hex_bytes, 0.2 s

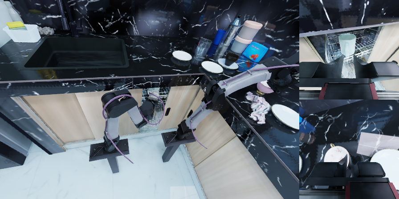R 720 356 489, 84 48 25, 18 18 -97, 9. L 93 603 616, 17 -16 97, 99 1 -17, 33. Camera 416, 8 72 69, 99 -11 0

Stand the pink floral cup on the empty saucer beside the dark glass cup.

8B07D07618088647F7FFF8008008008008008009B7
